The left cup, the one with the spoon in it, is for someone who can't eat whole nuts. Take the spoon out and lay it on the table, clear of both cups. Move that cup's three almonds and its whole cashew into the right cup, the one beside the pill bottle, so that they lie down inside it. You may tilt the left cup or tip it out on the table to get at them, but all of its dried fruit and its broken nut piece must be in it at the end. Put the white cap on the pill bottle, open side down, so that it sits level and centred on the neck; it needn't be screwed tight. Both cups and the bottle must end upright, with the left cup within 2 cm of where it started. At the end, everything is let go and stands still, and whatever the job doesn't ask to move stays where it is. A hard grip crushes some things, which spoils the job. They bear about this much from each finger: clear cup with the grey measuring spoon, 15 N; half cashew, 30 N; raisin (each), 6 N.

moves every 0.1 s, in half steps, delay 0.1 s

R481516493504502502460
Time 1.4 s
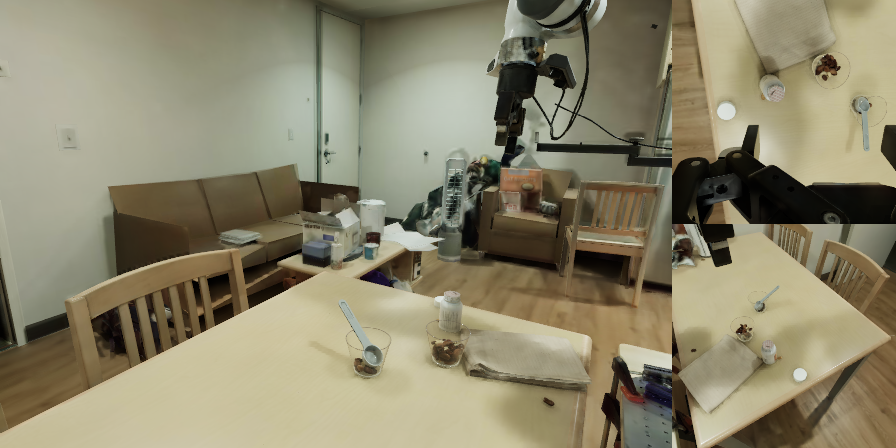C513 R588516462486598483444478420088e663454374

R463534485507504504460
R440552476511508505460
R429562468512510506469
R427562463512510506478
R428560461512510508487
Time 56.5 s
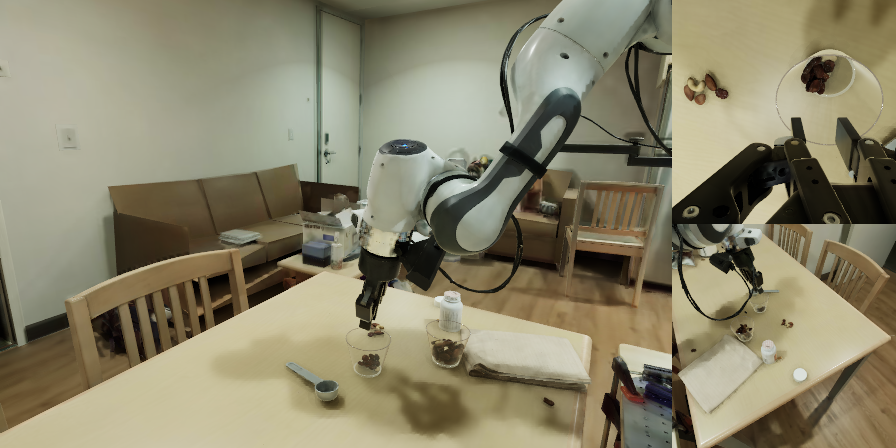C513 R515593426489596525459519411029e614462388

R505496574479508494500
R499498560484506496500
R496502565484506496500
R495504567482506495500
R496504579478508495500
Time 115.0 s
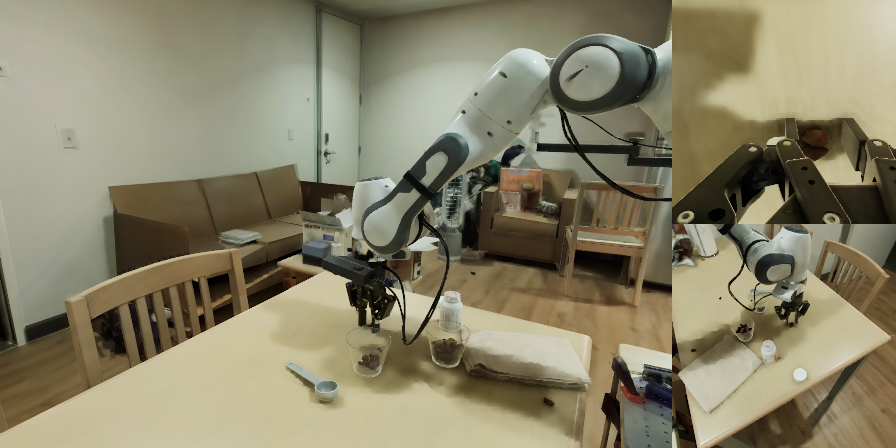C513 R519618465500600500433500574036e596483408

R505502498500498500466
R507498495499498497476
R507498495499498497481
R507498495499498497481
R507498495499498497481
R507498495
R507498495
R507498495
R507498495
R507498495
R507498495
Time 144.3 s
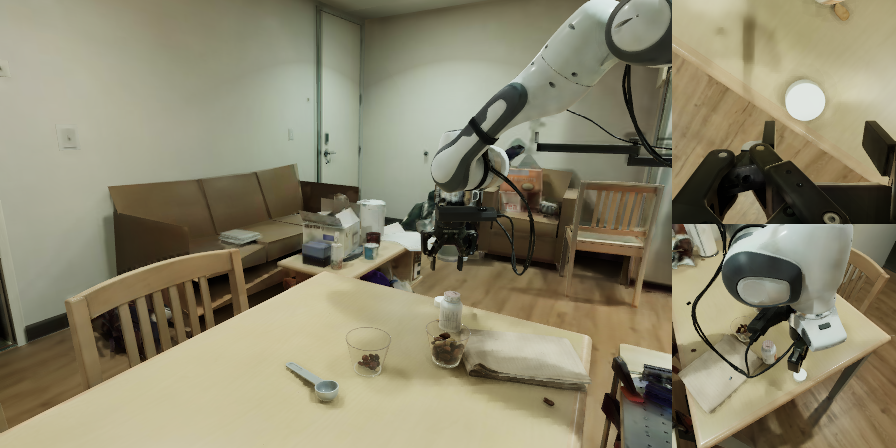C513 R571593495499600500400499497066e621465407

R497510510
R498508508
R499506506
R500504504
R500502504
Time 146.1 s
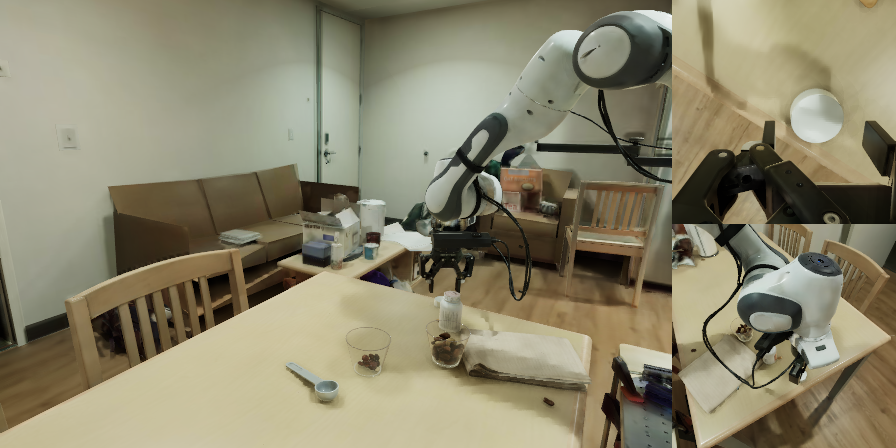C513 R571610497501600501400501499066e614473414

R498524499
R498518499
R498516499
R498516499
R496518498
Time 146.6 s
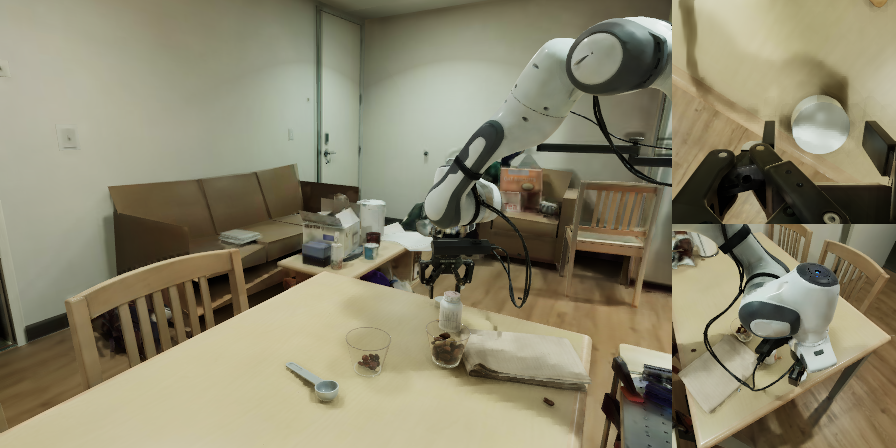C513 R571614497501600501400501499066e612474415

R496520498
R496518498
R496512500
R497506501
hold
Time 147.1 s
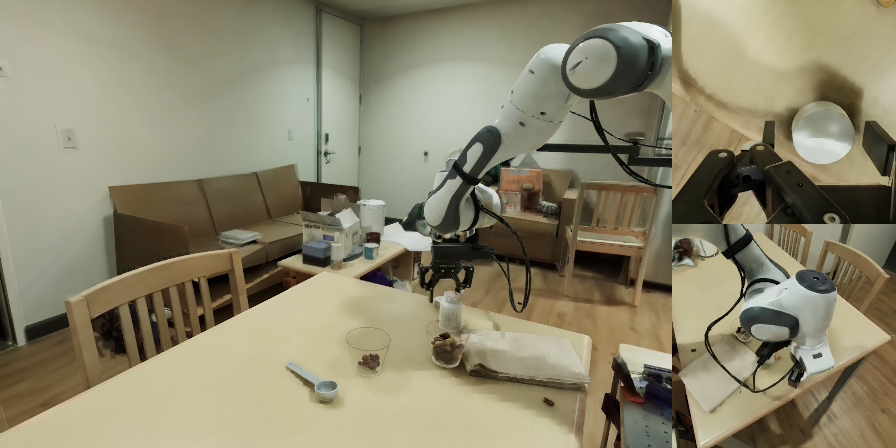C513 R571617497501600501400501499066e611476416

hold
hold
R496500498
hold
hold
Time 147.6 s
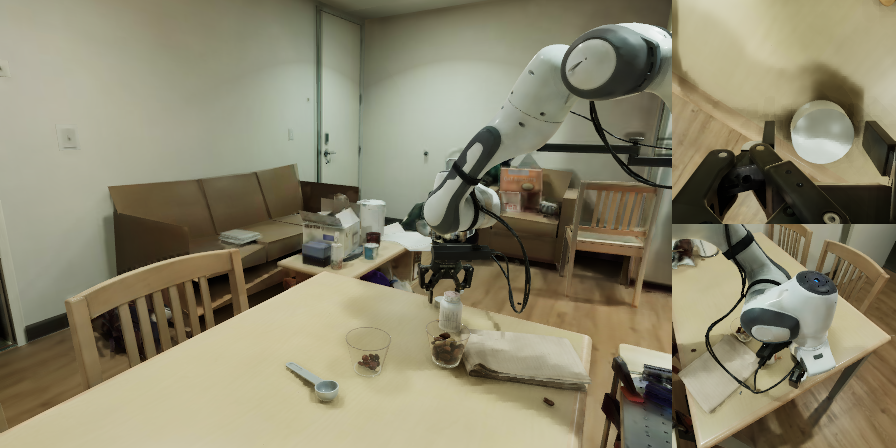C513 R571617497500600501400500498066e611476417

hold
R499498497500500500460
R499498497500500500460
R499498497500500500460
R501498498500500500460
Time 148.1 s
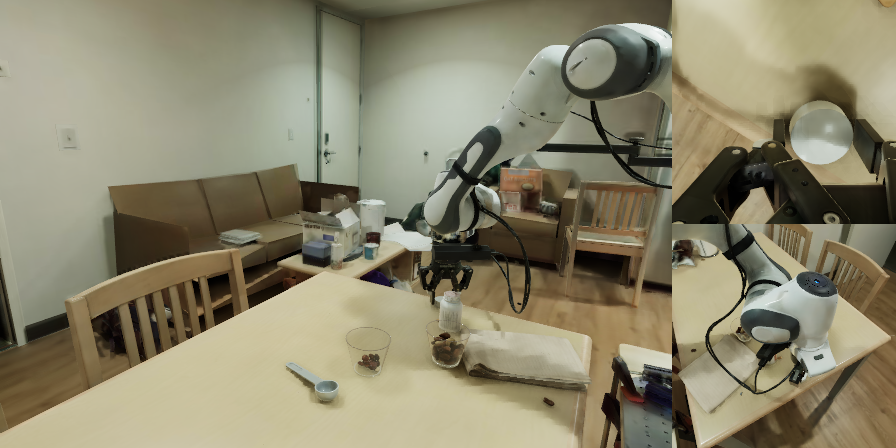C513 R571617497500600500400500497049e612476417

R501498498500500500460
R501498498500500500460
R501498498500502500460
R501498498500502500460
hold
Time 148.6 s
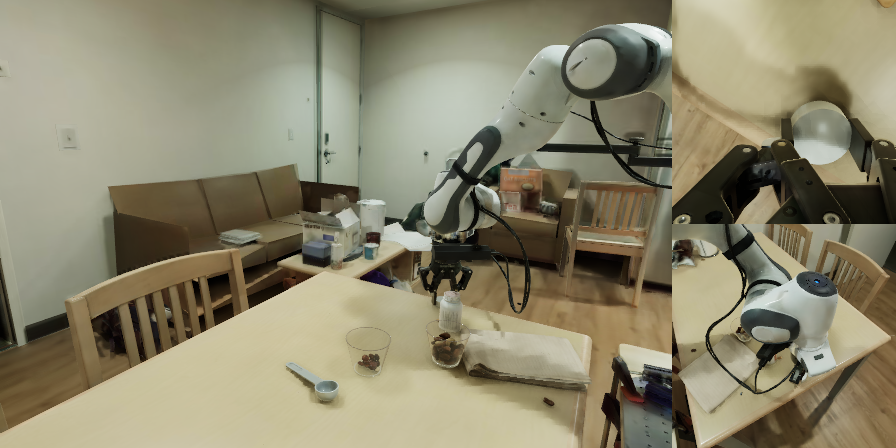C513 R571617497500600500400500497043e612476417

hold
hold
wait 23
R500474500
R500448500
R501408498
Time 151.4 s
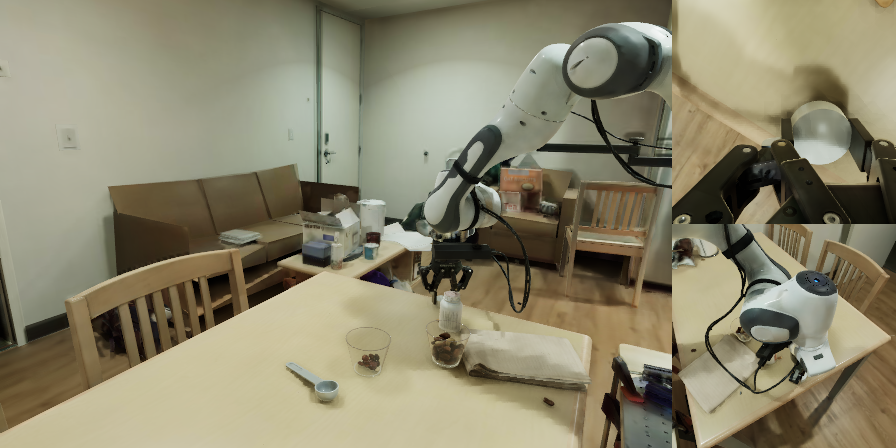C513 R571616497499600501400499497043e613475416

R504378493
R500364469
R498364445
R496400424
R495438417
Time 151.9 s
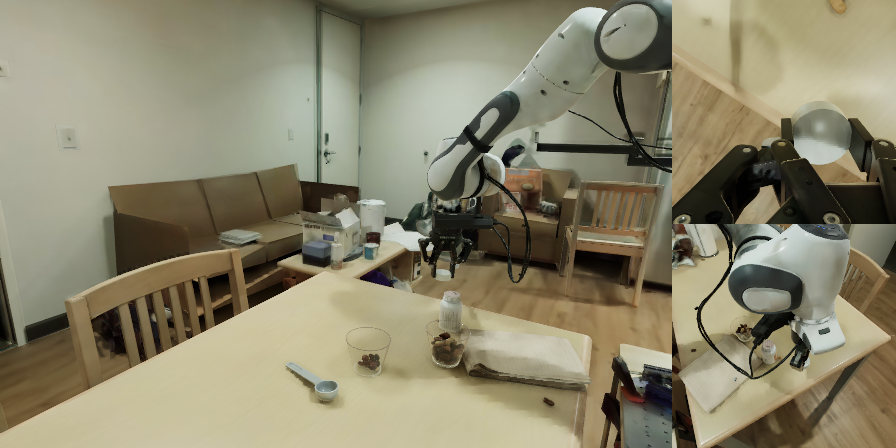C513 R569595495498600501400498498043e619467408

R498470425498498495490
R502488438498498495490
R505494455498498495490
R505494469
R505494478
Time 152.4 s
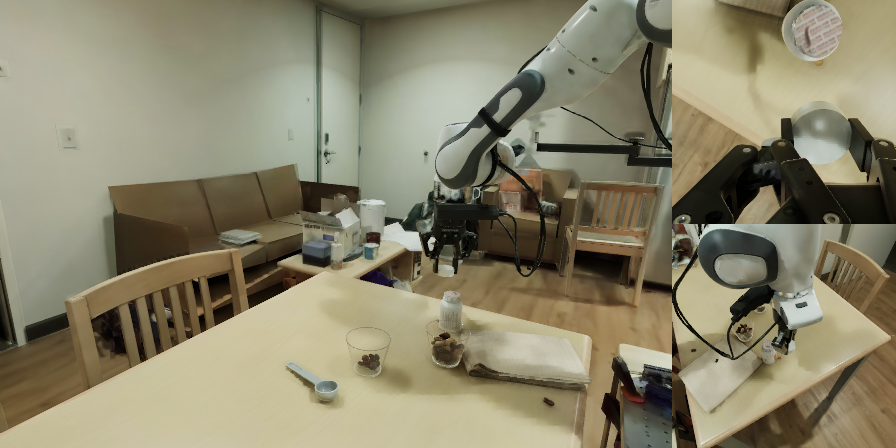C513 R567590482498600500400498497043e625461400

R503494481
R500494482
R499494484
R499492484
R499492488
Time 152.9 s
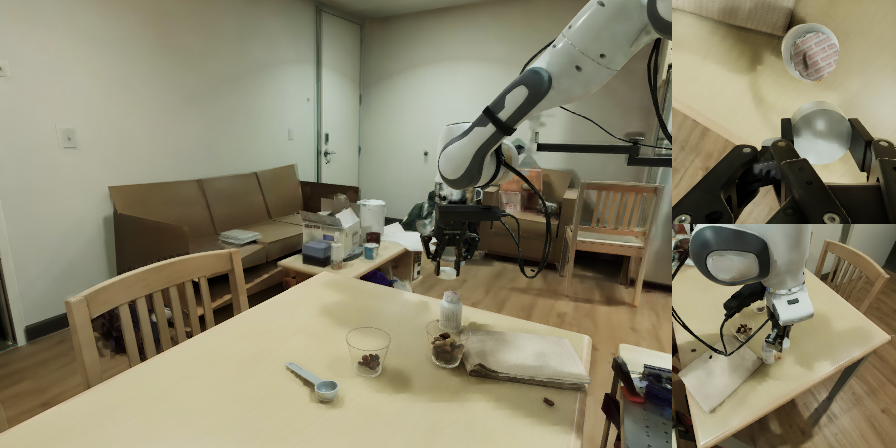C513 R567589478499600499400499497043e626460398

R500494496
R500494500
R501496503
R500496504
R500496504
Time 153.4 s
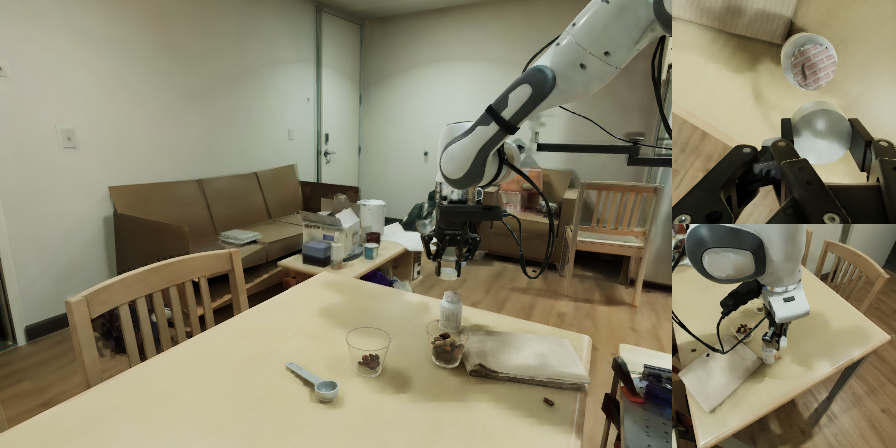C513 R567589476499600499400499497043e627459397

R499496506
R499496506
R499496506
R499496506
R499496506
R499496506
R497496505
R498498504
R498498504
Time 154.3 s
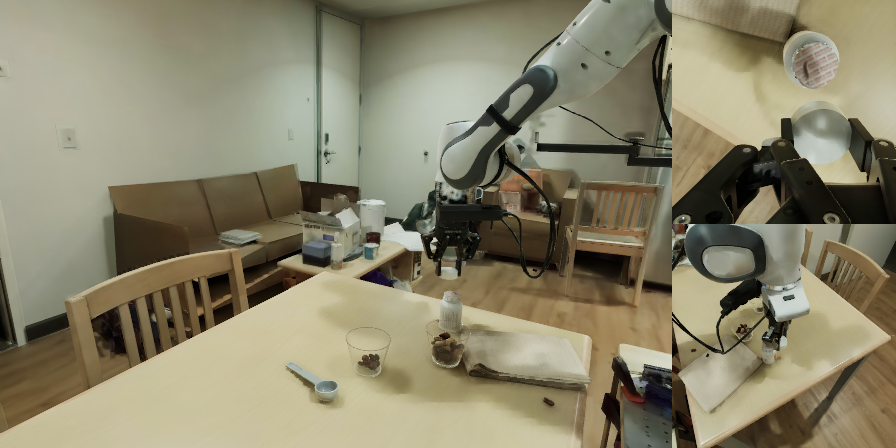C513 R567589476500600500400500497043e627459397

R498500504
R498500504
R498500504
R498500504
R498500504
R500500504
R500500504
R500500504
R500500504
R500500504
R500500504
R502504483
R502506465
R504508457
R507510452
R507512454
R507512459
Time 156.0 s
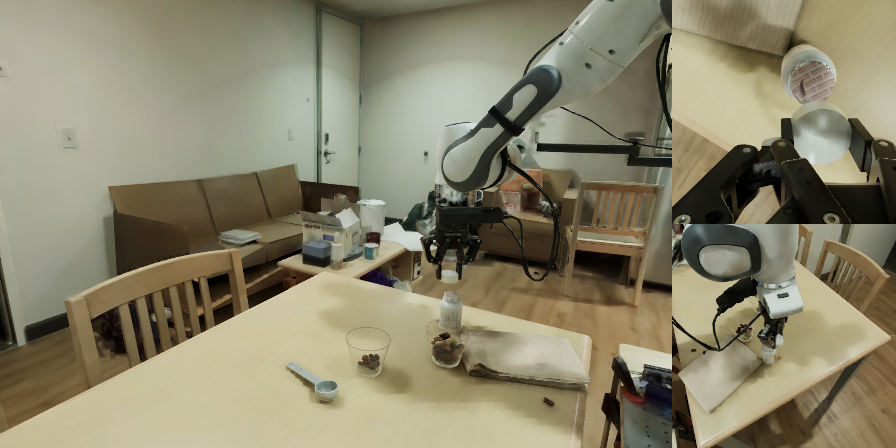C513 R566590472501600499400501497043e628459396

R506510462
R505508469
R504510475
R502514479
R503518481
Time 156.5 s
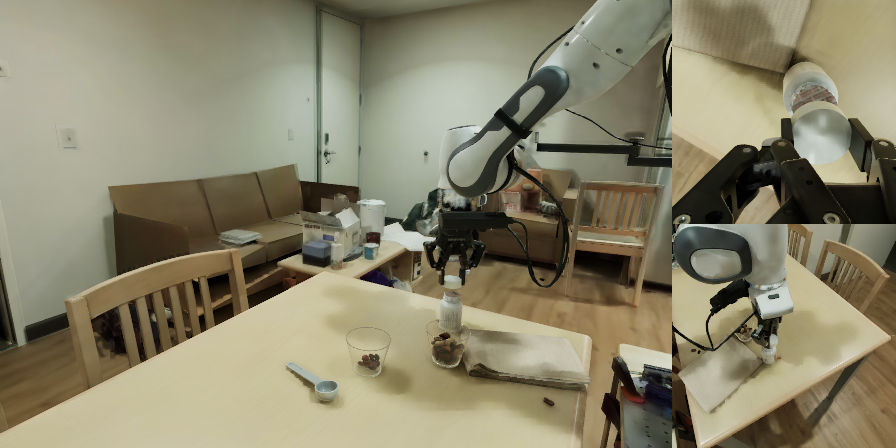C513 R567591468501600499400501497043e629458394

R502520483
R500516487
R499512488
R498510490
R498508490
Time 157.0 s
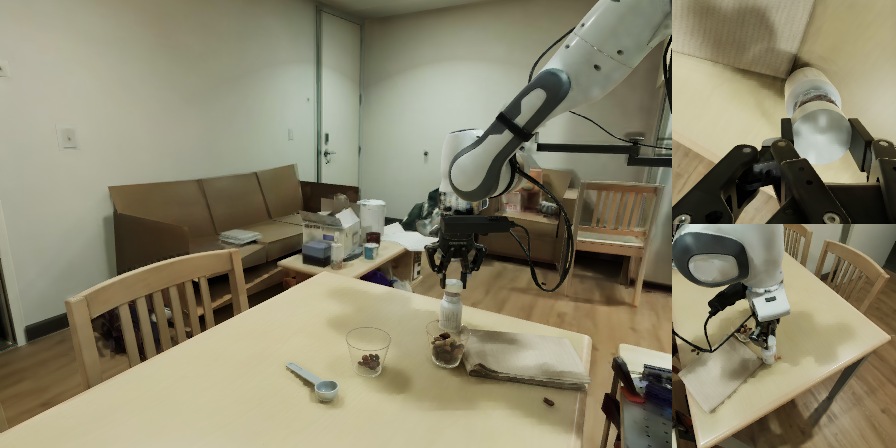C513 R567593467500600500400500496043e629458394

R500508491
R500508491
R499508493
R499508493
R499508493
R499508493
R499508493
R499508493
R499506493
R499502497
R500500500
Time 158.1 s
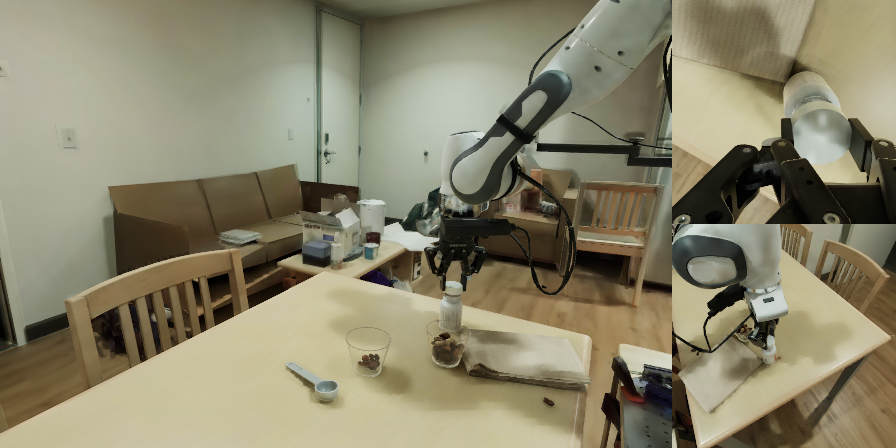C513 R567594466500600500400500496043e629458394

hold
hold
R501506503
R499512502
R500512500
R498518499
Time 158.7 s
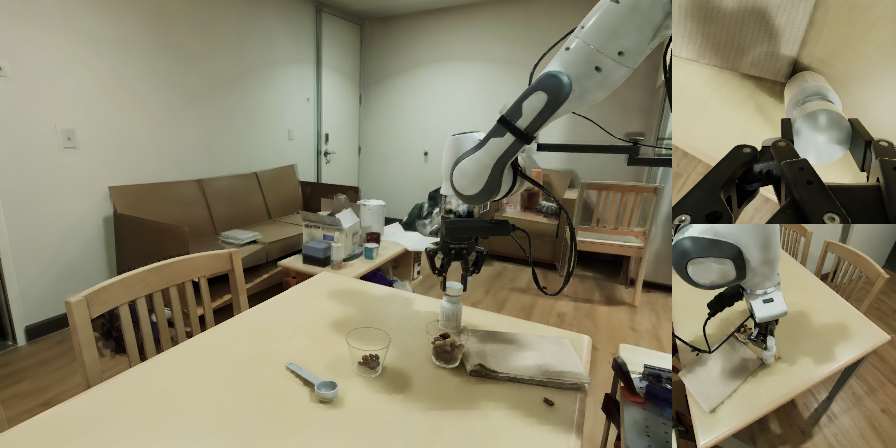C513 R567594466500600500400500496043e629458394

R497520501
R497518501
R496520503
R496524503
R496522503
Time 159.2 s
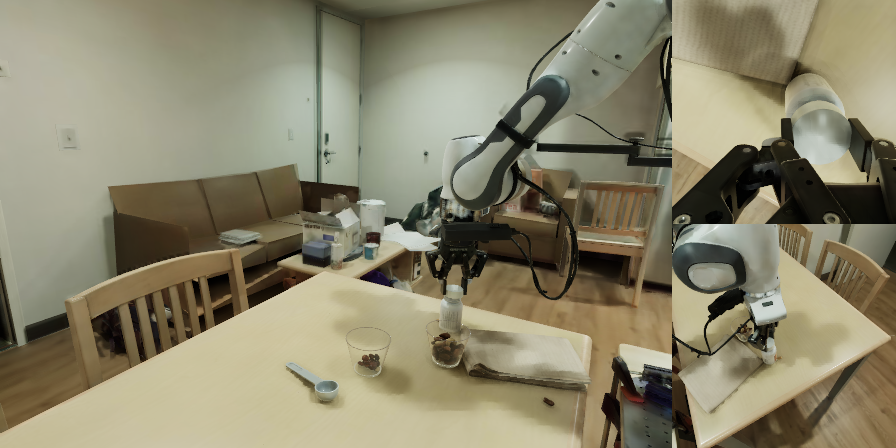C513 R568596466500600501400500497043e628458395

R497516501
R497512501
R496508500
R496506500
R496506500
R496506500
R496506500
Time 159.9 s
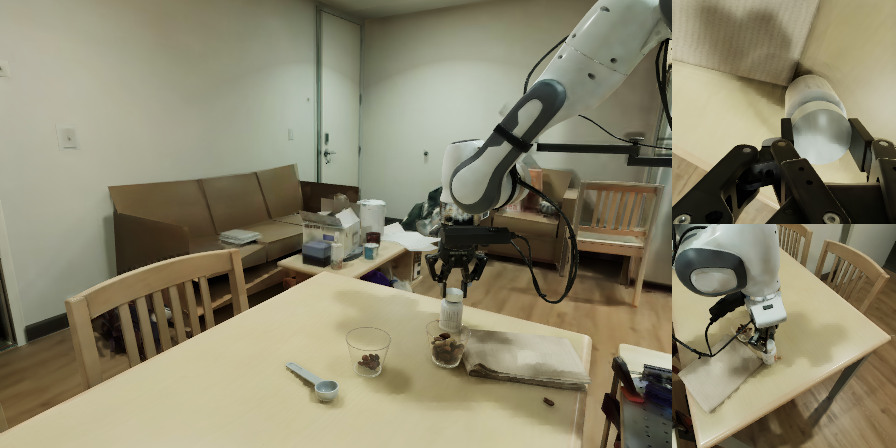C513 R568598466500600501400500497043e627459396

R497504501
R496504503
R498502504
hold
hold
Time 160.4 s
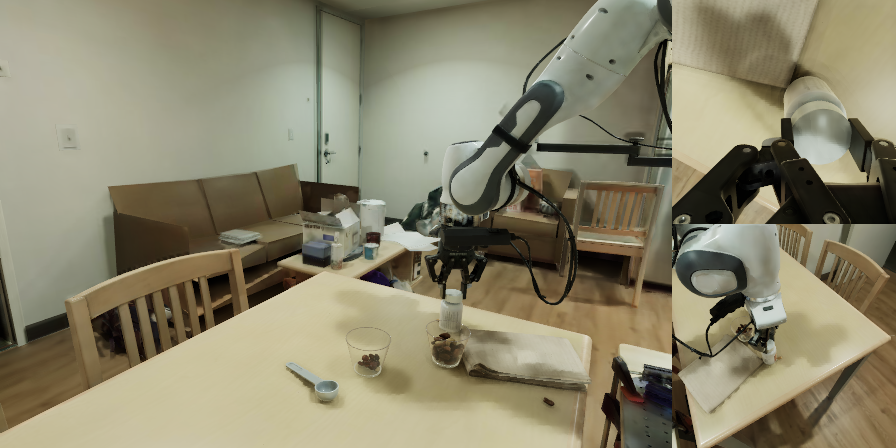C513 R567599466500600500400500497043e626459396

hold
hold
hold
hold
hold
